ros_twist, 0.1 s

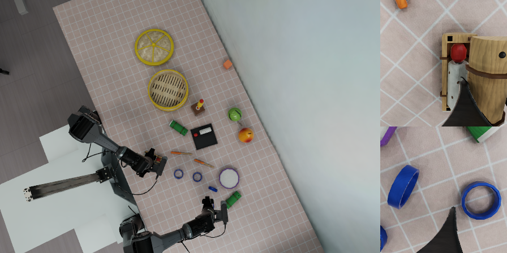R 383 -376 55, 14 -5 -99, -37 -93 -1, 64. L 205 -44 61, 0 -1 -100, -73 -68 0, 38. Camera 407 -88 1199, 5 11 -99, 91 -42 0

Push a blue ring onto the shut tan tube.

right_twist: {linear: {x: 0.012, y: -0.011, z: -0.089}, angular: {x: 0.00, y: 0.00, z: 0.00}}
right_gripper: {position: 0.064}
left_twist: {linear: {x: 0.025, y: 0.034, z: -0.054}, angular: {x: 0.00, y: 0.00, z: 0.00}}
left_gripper: {position: 0.031}
